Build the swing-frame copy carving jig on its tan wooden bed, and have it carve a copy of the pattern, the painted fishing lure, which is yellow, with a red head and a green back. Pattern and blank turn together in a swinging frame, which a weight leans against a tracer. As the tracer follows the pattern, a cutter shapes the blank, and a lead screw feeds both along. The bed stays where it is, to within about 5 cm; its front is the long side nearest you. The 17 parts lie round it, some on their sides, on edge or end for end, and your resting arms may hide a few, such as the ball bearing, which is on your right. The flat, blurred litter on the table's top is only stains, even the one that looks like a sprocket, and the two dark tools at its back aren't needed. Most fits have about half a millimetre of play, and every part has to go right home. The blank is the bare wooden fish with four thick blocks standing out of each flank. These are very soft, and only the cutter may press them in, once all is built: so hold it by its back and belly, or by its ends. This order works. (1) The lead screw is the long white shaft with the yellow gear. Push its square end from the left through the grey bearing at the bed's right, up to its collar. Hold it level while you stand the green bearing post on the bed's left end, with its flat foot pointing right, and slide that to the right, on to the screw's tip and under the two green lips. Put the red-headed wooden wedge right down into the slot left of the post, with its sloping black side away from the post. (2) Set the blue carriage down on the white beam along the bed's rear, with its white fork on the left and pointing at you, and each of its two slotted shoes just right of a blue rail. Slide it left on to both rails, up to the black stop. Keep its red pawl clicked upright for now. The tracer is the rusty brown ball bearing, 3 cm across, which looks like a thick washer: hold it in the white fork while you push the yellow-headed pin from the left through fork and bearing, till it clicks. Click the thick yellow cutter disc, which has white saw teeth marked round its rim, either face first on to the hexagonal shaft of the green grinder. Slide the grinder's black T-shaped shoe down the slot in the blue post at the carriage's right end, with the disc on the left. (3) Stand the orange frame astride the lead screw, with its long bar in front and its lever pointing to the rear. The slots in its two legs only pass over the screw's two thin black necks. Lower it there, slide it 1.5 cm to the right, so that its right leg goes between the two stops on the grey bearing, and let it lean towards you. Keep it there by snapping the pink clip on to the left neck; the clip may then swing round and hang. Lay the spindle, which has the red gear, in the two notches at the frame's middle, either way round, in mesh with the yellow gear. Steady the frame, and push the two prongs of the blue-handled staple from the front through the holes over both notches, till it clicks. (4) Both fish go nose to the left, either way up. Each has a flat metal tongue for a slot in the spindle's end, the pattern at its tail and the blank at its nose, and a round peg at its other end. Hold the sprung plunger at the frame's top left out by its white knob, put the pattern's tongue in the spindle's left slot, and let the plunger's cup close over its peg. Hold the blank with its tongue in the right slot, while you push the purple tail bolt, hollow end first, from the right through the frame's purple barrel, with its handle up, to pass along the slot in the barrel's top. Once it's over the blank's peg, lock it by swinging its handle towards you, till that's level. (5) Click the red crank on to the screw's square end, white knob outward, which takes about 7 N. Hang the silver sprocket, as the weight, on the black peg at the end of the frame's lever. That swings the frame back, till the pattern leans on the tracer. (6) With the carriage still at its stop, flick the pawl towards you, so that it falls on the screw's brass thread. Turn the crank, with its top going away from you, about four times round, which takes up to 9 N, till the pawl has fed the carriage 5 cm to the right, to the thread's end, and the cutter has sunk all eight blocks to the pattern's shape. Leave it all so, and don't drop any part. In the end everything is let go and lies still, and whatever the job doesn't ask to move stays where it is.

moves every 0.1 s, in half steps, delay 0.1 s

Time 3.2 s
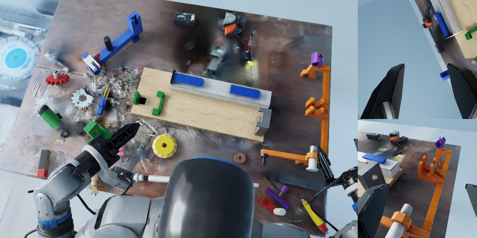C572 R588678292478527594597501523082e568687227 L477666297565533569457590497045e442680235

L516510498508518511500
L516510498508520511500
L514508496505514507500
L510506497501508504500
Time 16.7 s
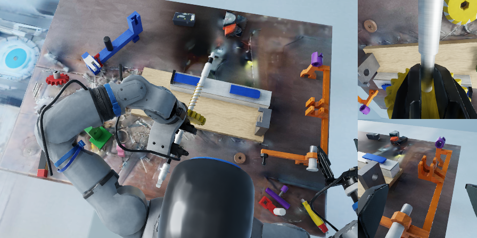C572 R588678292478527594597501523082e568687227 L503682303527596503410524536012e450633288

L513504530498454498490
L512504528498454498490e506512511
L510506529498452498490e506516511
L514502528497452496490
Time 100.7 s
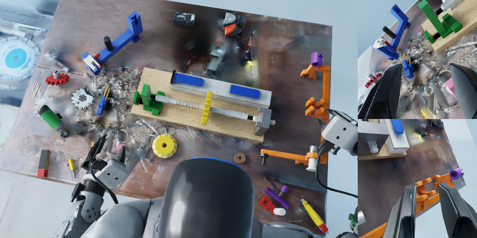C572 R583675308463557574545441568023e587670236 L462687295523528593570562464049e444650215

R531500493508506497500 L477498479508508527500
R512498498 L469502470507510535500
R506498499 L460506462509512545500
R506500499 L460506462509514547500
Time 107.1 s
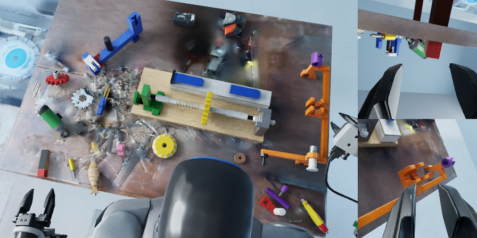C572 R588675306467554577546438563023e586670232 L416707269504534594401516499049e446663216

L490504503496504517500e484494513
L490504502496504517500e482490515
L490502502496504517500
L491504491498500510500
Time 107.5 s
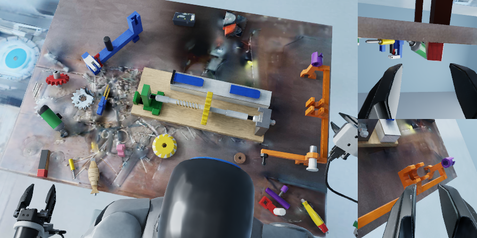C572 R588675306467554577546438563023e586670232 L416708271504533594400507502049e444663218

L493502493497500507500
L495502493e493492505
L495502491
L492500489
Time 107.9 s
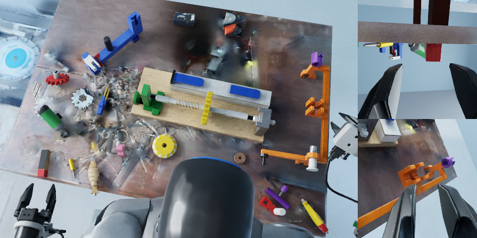C572 R588675306467554577546438563023e586670232 L416708272504533594400504502049e443664219

L492502487
L492502489494500503500
L492502489494500503500
L492500489494500503500
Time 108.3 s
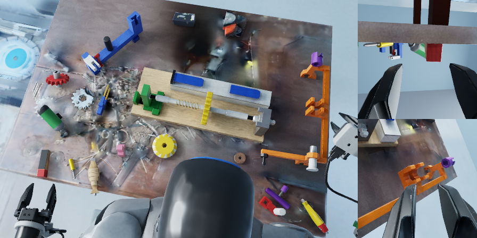C572 R588675306467554577546438563023e586670232 L416708272503532595400504502049e443663219

L492500489
L492500489
L493500491
L493500491
L493500491
L493500491
L492500489
L493500491
L493500491
L493500491
L492500489
L492500489
L492500489
L493500491
L493500491
L493500493
L495500493
L495500493
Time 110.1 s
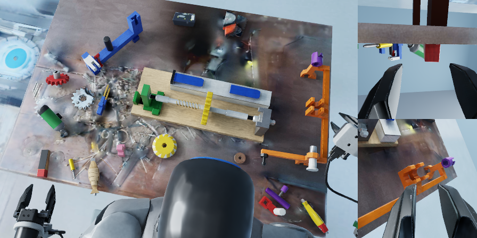C572 R588675306467554577546438563023e586670232 L415708271503533594400503502049e443663219

L495500495
L495500495
L492496499498498502500
L490496502501498504500
L491494505
L489494506503498506500
L489492510503498506500
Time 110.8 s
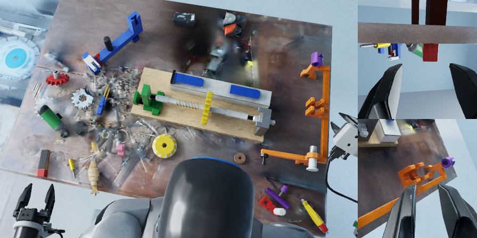C572 R588675306467554577546438563023e586670232 L415708272502533594400503501049e443663220

L489492508505498505500e486492514
L492494503e486490512
L494498499
L495502491
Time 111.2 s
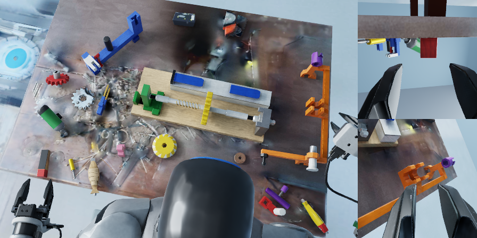C572 R588675306467554577546438563023e586670232 L414707274501529596400501501049e441663222

L495502493
L495502495
L495502495
L495502495
L495500495
L495500495
L497500494
L497500494
L497500494
L495502495
L495502495
L497502496
L497500496
L497500496
L497500496
L497500496
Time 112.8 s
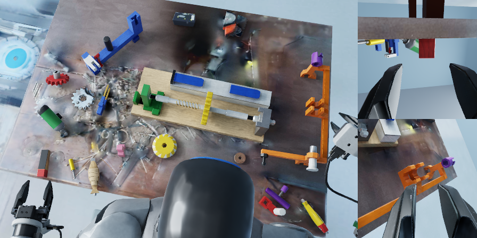C572 R588675306467554577546438563023e586670232 L414707274500530595400500500049e441663222

hold
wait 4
L495502497
L493502495
L493500497
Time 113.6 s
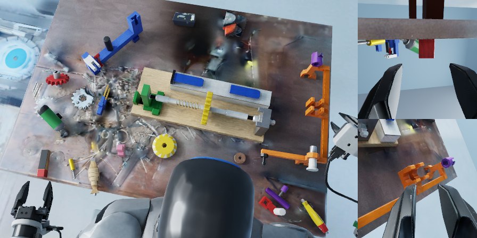C572 R588675306467554577546438563023e586670232 L413707273500531595400500500049e441662221

hold
L501498504
L503498506
L505498505
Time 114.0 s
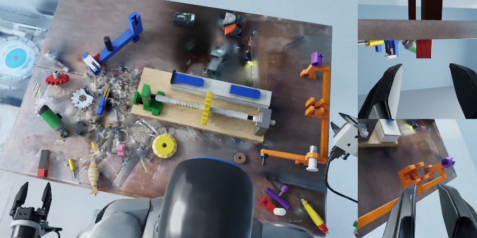C572 R588675306467554577546438563023e586670232 L413707273500531595400500500049e441663222

L505500503
L504502501
hold
hold
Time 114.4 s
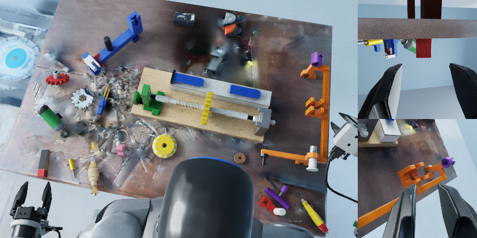C572 R588675306467554577546438563023e586670232 L413707273499531595400500499049e441662221

hold
hold
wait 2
L500504516
L500508524
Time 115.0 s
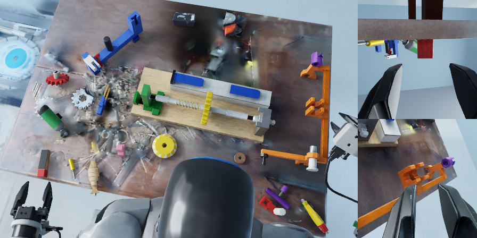C572 R588675306467554577546438563023e586670232 L413707273500531595400500500049e441663222

L500510528
L499510522
L500506516
L500506512e488494514
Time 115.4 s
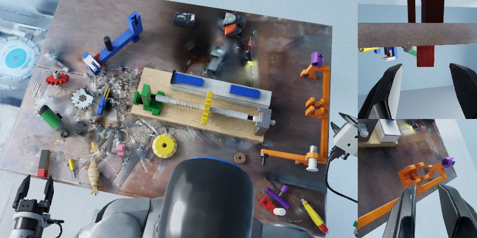C572 R588675306467554577546438563023e586670232 L413708277500530595400500500049e440663224

L500504512e488494516
L498504512
L498504510
L498502510
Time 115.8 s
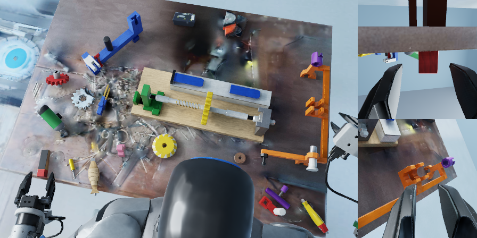C572 R588675306467554577546438563023e586670232 L414709280500531595400500500049e438663226

L498502510
L500502510
L499502506498500500460
L501502504498500500460
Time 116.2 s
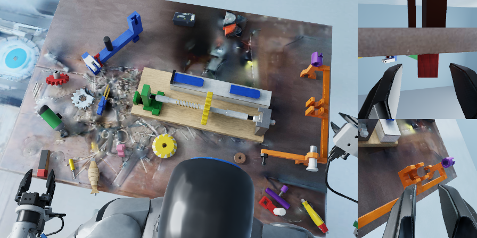C572 R588675306467554577546438563023e586670232 L413709281500530595400500500043e438664227

L500502502498500498470
L500502500498500498490
L500502498498500498490
L502502498498500500490
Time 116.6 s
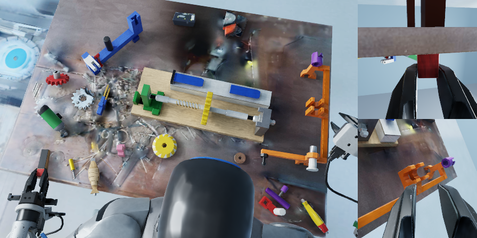C572 R588675306467554577546438563023e586670232 L413709282499531595400500499018e438663227

hold
hold
hold
hold
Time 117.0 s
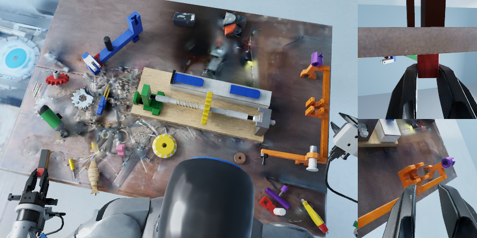C572 R588675306467554577546438563023e586670232 L413709282499531595400500499018e438663227

L500472498
L500444500500500498490
L497418519511494490490
L492410540522486485490
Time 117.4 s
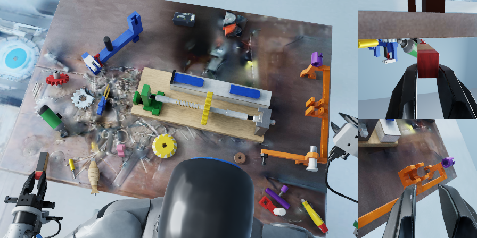C572 R588675306467554577546438563023e586670232 L413705280500534594400500500018e437657226

L487420550529478477490
L484428555530476473490
L482438557532472471490
L482442557530472471490
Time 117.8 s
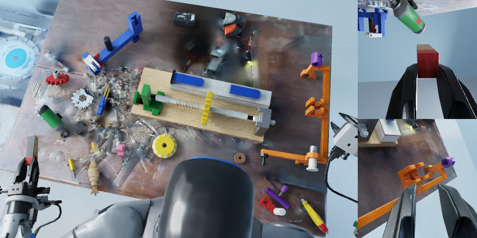C572 R588675306467554577546438563023e586670232 L411693287492522597402513489018e436650226

L484448555530472469490
L484450553528472469490
L484452553528472469490
L486452555530474469490
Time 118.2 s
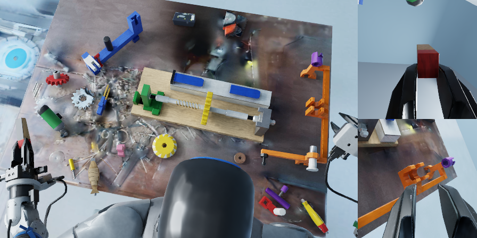C572 R588675306467554577546438563023e586670232 L409685296478511597409532476018e435649228

L488454556529474467490
L490458556527474465490
L493460558525476464490
L494460555525476464490
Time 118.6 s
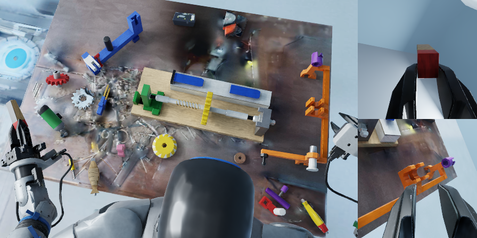C572 R588675306467554577546438563023e586670232 L407680305464504593422553468018e434652231

L497460557525478464490
L501462557525478464490
L505464558523480462490
L507468558522482460490
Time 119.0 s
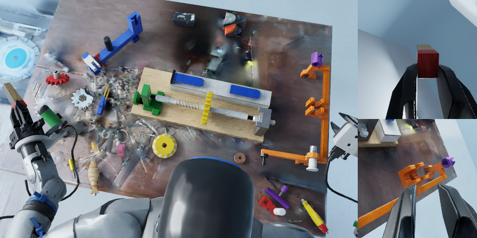C572 R588675306467554577546438563023e586670232 L407676315452503587441572465018e432655238

L513474561520484457490
L517476560518486457490
L523478559514490459490
L524484551511492464490
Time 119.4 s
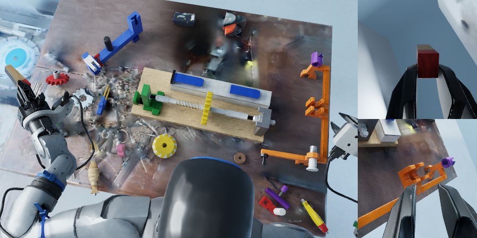C572 R588675306467554577546438563023e586670232 L409673326445508583464588468018e431659248

L521484543510494470490
L517486534507496477490
L514486528507498481490
L516482526508500485490
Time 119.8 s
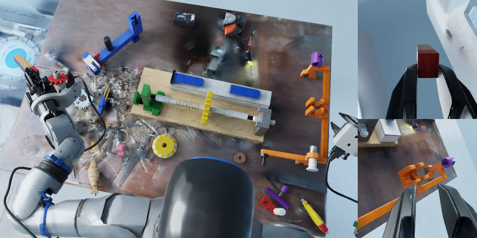C572 R588675306467554577546438563023e586670232 L413673333444516581482593469018e431660255

L514480522508500489490
L511478521507500493490
L509476519507500495490
L509474517509500495490
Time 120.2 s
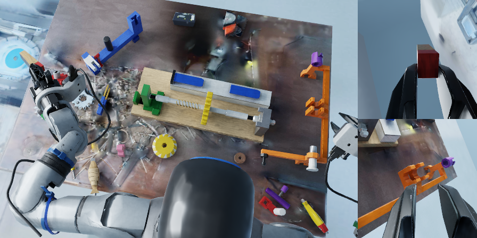C572 R588675306467554577546438563023e586670232 L415673336445520581490595469018e431660259

L511474517509502495490
L511474517509502495490
L508474515510500497490
L506474513510500498490
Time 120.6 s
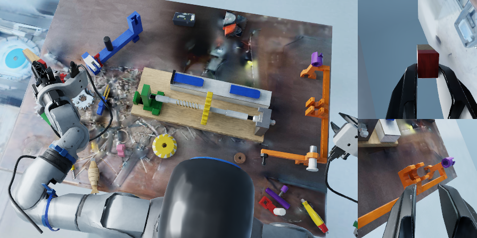C572 R588675306467554577546438563023e586670232 L417674337446523581493595469018e432660260

L503474510510500500490
L501472508510502500490
L503470508510502500490
L503468508510502500490
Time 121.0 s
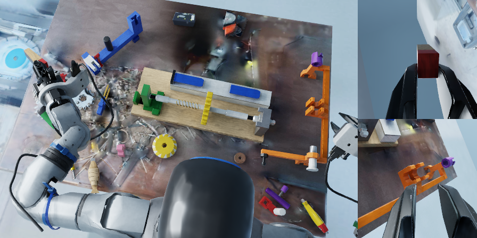C572 R588675306467554577546438563023e586670232 L417674338446523581494595469018e432661261

L503468510510500500490
L503468510510502502490
L503468508510502502490
L503470508510502502490
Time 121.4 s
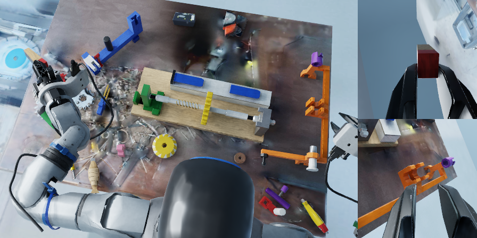C572 R588675306467554577546438563023e586670232 L417674338446524581494595468018e432660261

L503466510512502502490
L503466510512502502490
L503466510512502502490
L503466510512502500490
